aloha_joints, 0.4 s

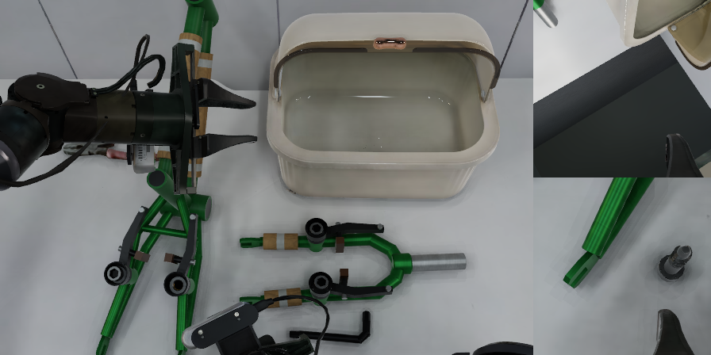R joints 74 121 -61 -74 28 110, 207 78 64, 50 28 -82, 48 -88 -1, 36. L joints -9 104 -79 -73 57 -45, 410 61 310, 26 -86 -44, 87 2 50, 33. Camera -13 -8 852, 54 6 -84, 3 -100 -5
[-0.160, 1.812, -1.371, -1.273, 0.997, -0.787, 0.34, 1.297, 2.108, -1.065, -1.283, 0.496, 1.917, 0.36]

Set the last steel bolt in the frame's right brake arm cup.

[-0.160, 1.812, -1.371, -1.273, 0.997, -0.787, 0.34, 1.250, 2.200, -1.185, -1.261, 0.479, 1.850, 0.37]
